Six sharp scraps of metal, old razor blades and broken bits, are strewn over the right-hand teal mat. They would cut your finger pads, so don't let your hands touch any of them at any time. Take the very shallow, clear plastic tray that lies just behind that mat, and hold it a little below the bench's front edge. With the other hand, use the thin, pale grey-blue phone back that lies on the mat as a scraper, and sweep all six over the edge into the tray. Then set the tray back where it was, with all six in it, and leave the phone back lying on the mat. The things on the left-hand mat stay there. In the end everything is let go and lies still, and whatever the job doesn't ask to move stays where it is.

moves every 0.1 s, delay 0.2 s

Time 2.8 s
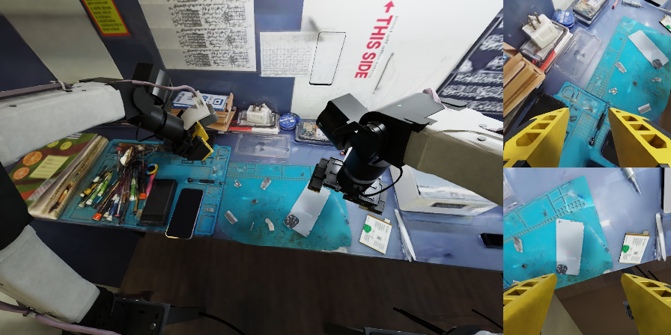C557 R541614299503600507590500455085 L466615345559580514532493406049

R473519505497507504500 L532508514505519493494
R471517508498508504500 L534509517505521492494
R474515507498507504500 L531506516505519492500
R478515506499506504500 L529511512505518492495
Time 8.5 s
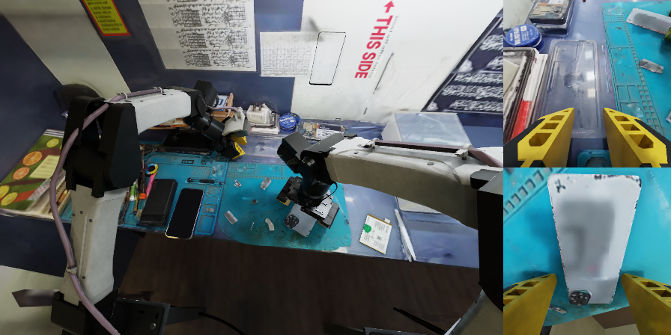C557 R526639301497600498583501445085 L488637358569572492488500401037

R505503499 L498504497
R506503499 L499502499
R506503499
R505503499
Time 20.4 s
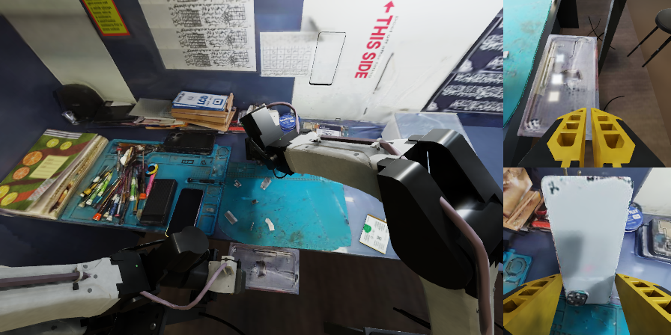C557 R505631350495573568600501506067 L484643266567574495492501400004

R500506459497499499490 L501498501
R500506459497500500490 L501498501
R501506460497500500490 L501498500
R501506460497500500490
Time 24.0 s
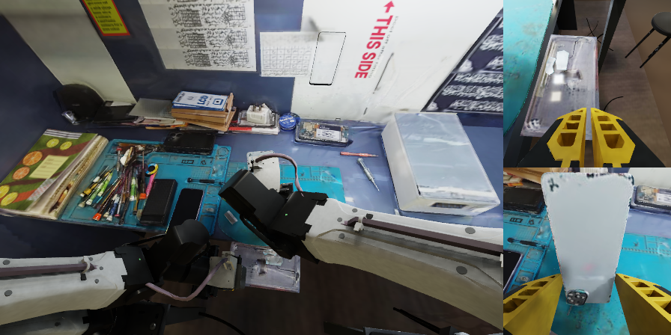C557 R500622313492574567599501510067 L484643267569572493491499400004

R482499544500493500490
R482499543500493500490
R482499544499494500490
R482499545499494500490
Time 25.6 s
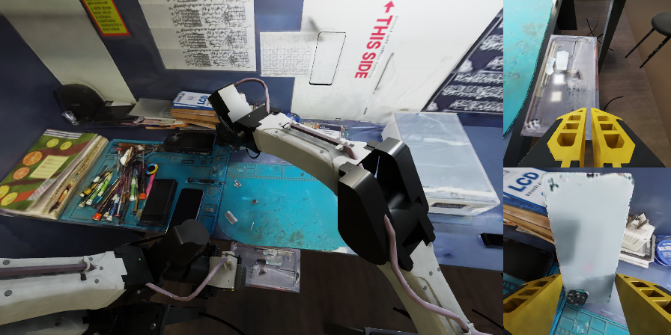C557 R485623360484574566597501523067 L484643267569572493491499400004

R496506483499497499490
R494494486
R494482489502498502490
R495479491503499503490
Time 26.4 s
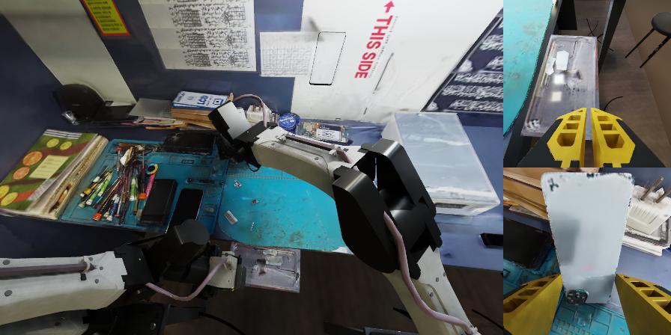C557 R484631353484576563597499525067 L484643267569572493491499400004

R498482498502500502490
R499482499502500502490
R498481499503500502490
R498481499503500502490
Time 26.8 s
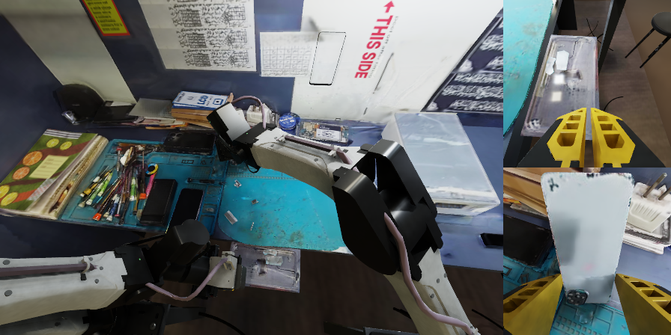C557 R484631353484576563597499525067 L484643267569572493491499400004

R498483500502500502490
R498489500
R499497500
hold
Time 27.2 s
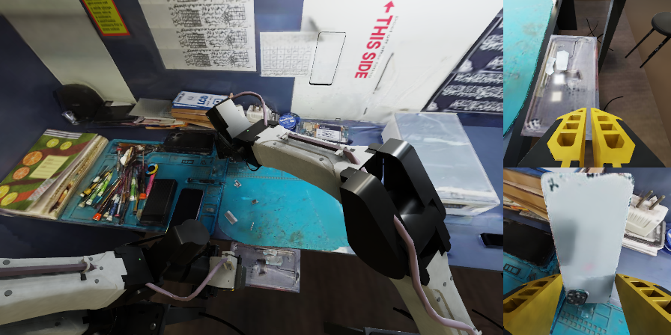C557 R483626352482574564597501526067 L484643267569572493491499400004

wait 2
R500508493501500500490 L492500500
R500515486 L483500499
R501521478 L477500501
R501521475 L477499502
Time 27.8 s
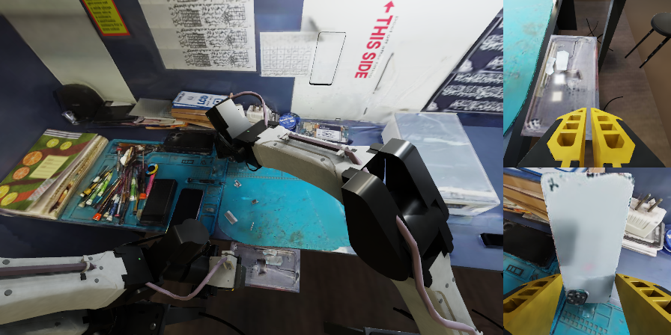C557 R483628351482573565597501526067 L482643267568573493491498400004

R502512473 L480499505
R502507469 L481499507503502499497
R503508465 L487499505503501499497
R505508465 L493499504504501499497
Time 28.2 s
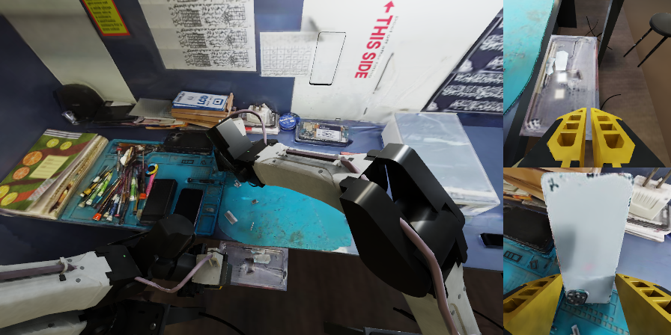C557 R483631343482573566597501525067 L475643268568573491492496400004

R510508466 L497499502503500500497
R513508468 L497500502
R516508469 L497500502
R516508469 L497500502
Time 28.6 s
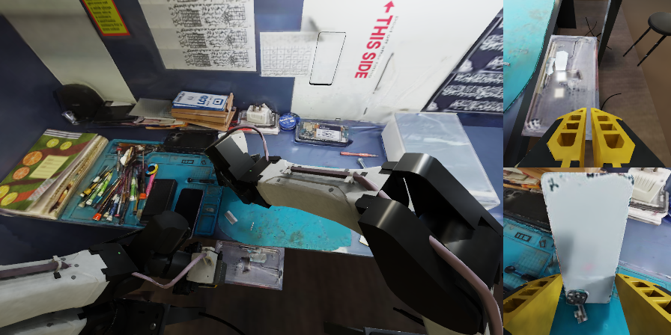C557 R485631332482573566597501526067 L474643268569572491491497400004

R515507469 L498500502
R513508468 L498501502
R512508466 L498501502
R511508464 L498501502
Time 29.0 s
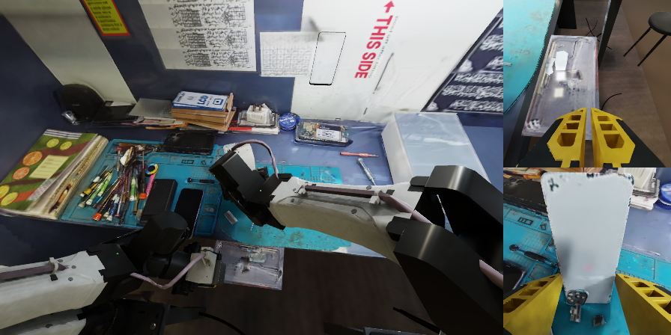C557 R489631322482573566597501526067 L474642268569572492490498400004

R512508460499503499490
R512509457499505499490
R511509468499506499490
R513509468499508499490
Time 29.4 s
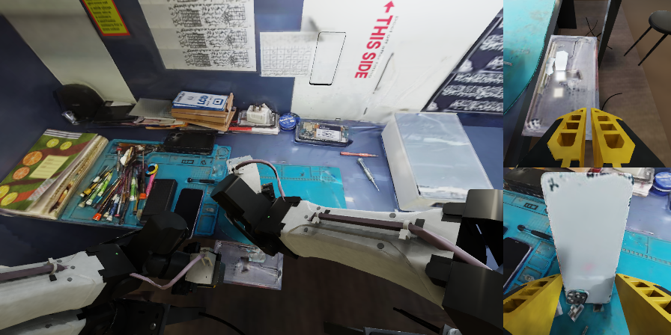C557 R491631309482573566597501526067 L474642268569572492490498400004

R516510465499510499490
R517510460499511499490
R515510458499510499490
R515509458500508500490
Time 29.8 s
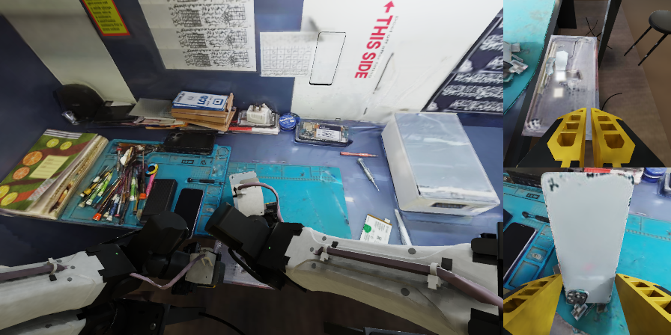C557 R493631297486573567598501520067 L474643268569572492490499400004

R514509457500507500490
R512509472499506499490
R510502483500505500490
R509494489501505501490
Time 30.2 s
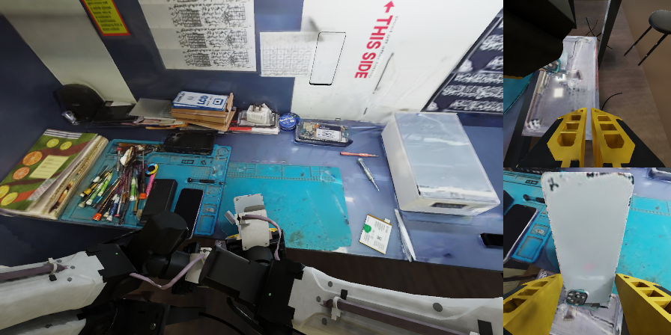C557 R495632282489574566599500516067 L474643268569572492490499400004

R507481495502503500490
R505472502502502500490
R499473521
R490476536502499502490
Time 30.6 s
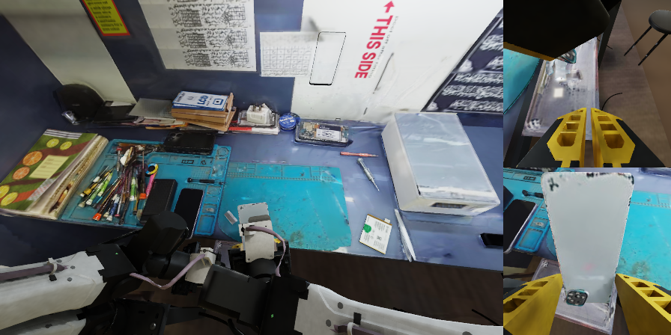C557 R499628279492575566599499513067 L474643268569572492490499400004

R490482545502497500490
R489492546500493497490
R485500544499490496490
R483509544498489495490
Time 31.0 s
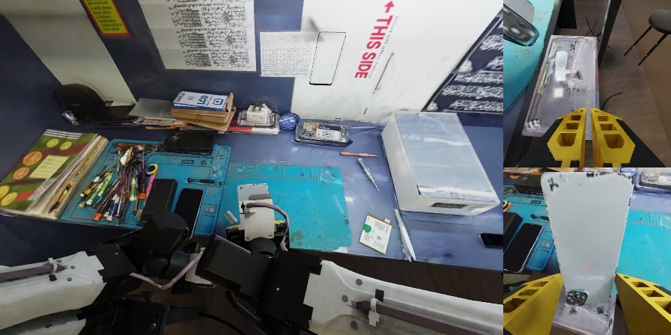C557 R496619291489572569599505512067 L474643268569572492490499400004

R488515531497490493490
R487515531497490494490
R484512535498489496490
R482511544498489497490
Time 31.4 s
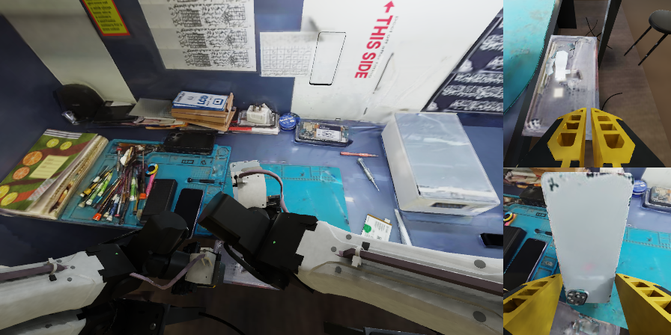C557 R492619302485572568598503518067 L474643268569572492490499400004

R487513533498491496490
R486514533498490496490
R484514535498490496490
R482513544498490497490
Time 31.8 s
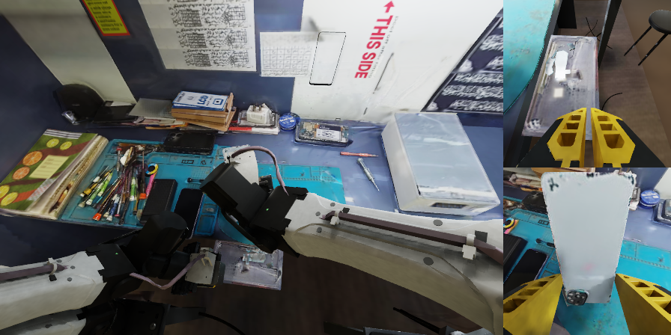C557 R488620313481572567597503524067 L474643268569572492490499400004

R487514534498491497490
R487515534498490497490
R485515536498490497490
R485515540498490497490
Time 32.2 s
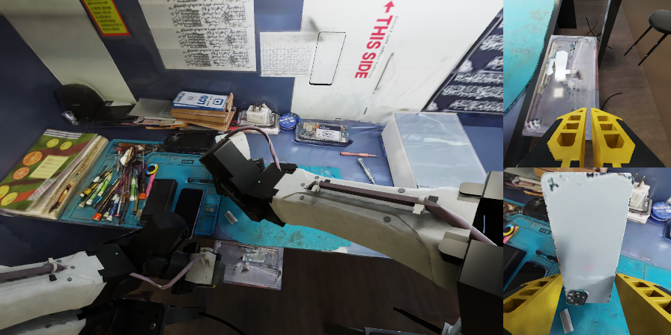C557 R484620324477572566595502530067 L474643268569572492490499400004

R490517533498491497490
R489520520497491497490
R487523509497491497490
R489523498497492497490
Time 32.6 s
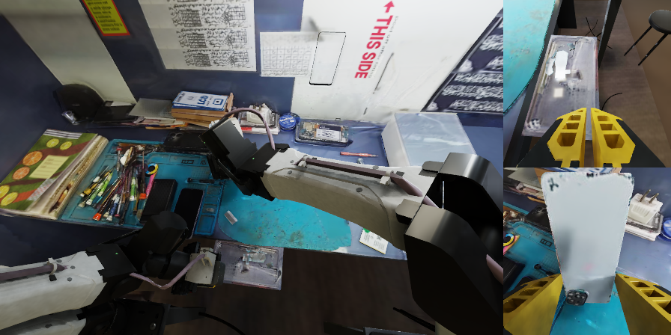C557 R481620335473571565593502536067 L474643268569572492490499400004

R493522493497494497490
R496520491498496498490
R497521488498496498490
R499521486497497497490
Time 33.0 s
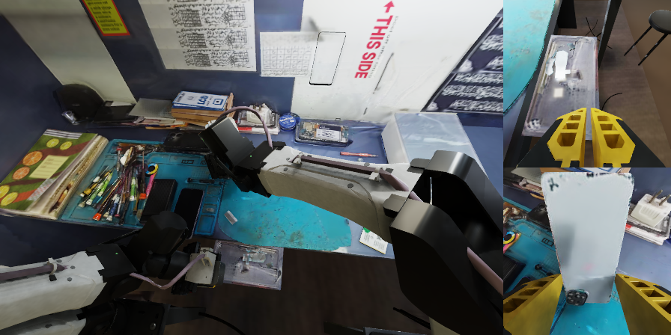C557 R479621335471571564592502539067 L474643268569572492490499400004

R499516488498497498490
R499511490
R500509490
R500505492
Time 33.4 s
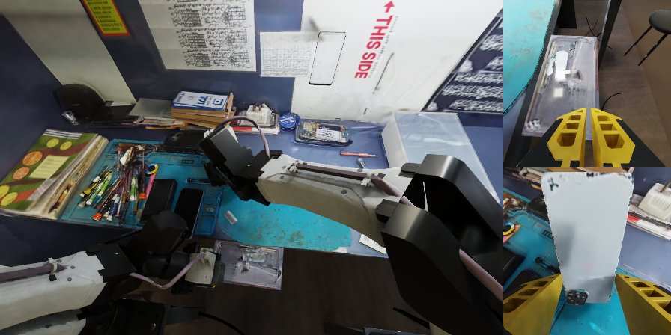C557 R478625331471573562591501541067 L474643268569572492490499400004

R500501496
hold
hold
hold
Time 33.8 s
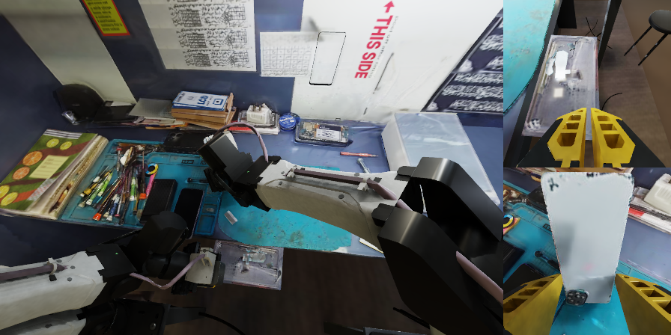C557 R478626329471574561591501542067 L474643268569572492490499400004

hold
hold
hold
hold
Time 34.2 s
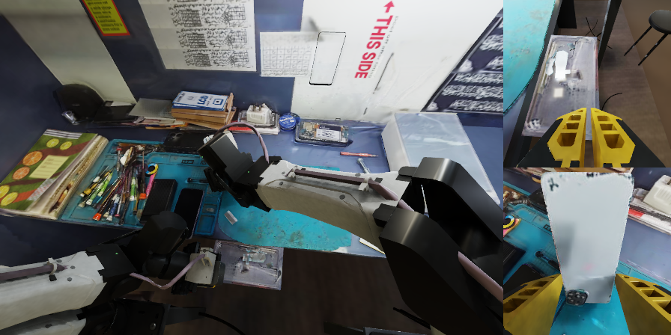C557 R478626329471573561591501542067 L474643268569572492490499400004

hold
R500507493 L494500500
R500514485499500499490 L486500500
R500519478 L489500499
R498521475 L495499499
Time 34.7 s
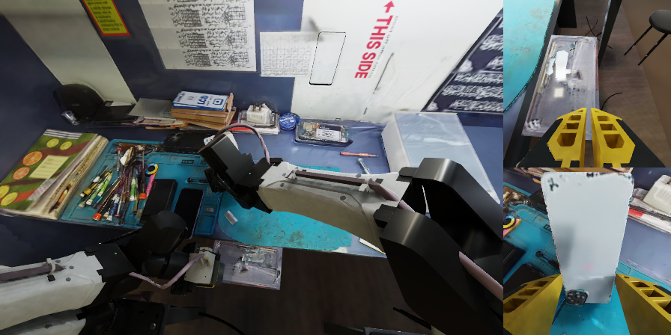C557 R479628328470573561591501542067 L471643269568573492492498400004

R499513474 L500499498
R500507471 L500499498
R503508465 L501499498
R506508462 L501499498
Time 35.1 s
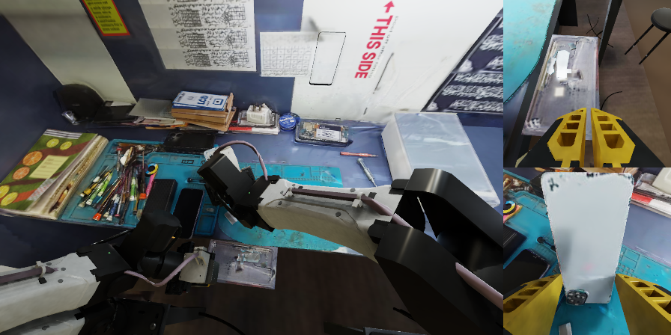C557 R478631320470573562591501542067 L470643269568573493492498400004

R512509461 L501499498
R516509460 L501499498
R514509471 L501499498
R515509470
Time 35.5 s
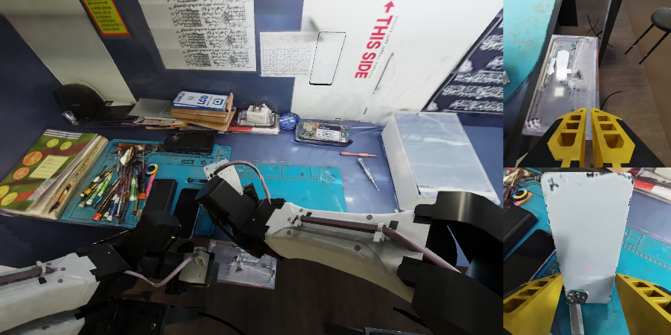C557 R480631307469573561590501543067 L470643269568573493492499400004

R517510467
R519510464
R519510462
R520510462
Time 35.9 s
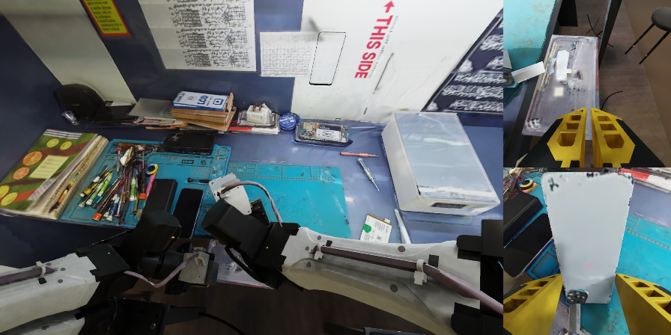C557 R485631296469573561590502543067 L470643269568573493491499400004

R521510460499502498490
R518504468499503498490
R516499476499503498490
R508482493500504499490
